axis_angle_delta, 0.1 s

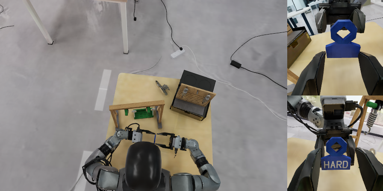R 198 -59 141, 9 100 3, 97 -9 22, 43. L 203 -35 112, -5 -99 -11, -96 8 -26, 43. Camera 9 22 1073, 42 1 -91, 7 -100 2

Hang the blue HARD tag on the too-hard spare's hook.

right position: -0.2 0.7 -0.1; rotation: 0.53 0.16 0.83 0.6; gripper: 4.4
left position: 0.0 0.0 0.0; rotation: 0.30 0.82 0.48 0.1; gripper: 0.0
